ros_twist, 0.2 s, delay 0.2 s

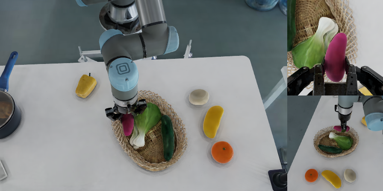R 519 280 92, 0 0 -100, 65 -76 0, 42. Camera 859 481 995, -44 -18 -88, -42 91 2

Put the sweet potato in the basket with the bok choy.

twist: {linear: {x: -0.002, y: 0.000, z: -0.091}, angular: {x: 0.00, y: 0.00, z: 0.00}}
gripper: {position: 0.002}
